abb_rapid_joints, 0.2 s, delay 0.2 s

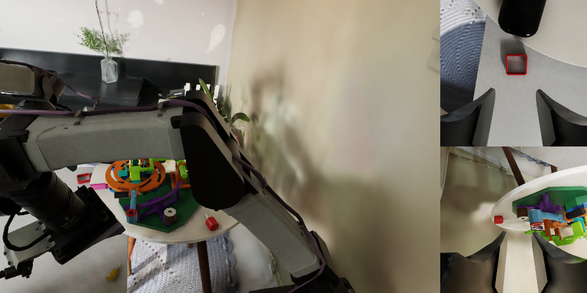R joints 79 134 122 -92 18 -39, 146 43 111, 26 -28 -92, 85 51 9, 30. L joints -11 134 107 -50 26 62, 472 171 25, 13 -47 -87, -97 -24 -1, 51. Camera -269 -20 560, 80 -24 -55, -21 -97 11
T_ROB_R: MoveAbsJ [78.8,133.9,122.2,-92.0,18.4,-38.9], vmax, fine, tool0;
T_ROB_R: g_MoveTo 30.2;
T_ROB_L: MoveAbsJ [-11.0,133.7,107.4,-50.0,26.1,62.2], vmax, fine, tool0;
T_ROB_L: g_MoveTo 51.4;

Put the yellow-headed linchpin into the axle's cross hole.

T_ROB_R: MoveAbsJ [84.3,138.5,112.2,-79.9,24.0,-50.5], vmax, fine, tool0;
T_ROB_R: g_MoveTo 31.2;
T_ROB_L: g_MoveTo 51.9;
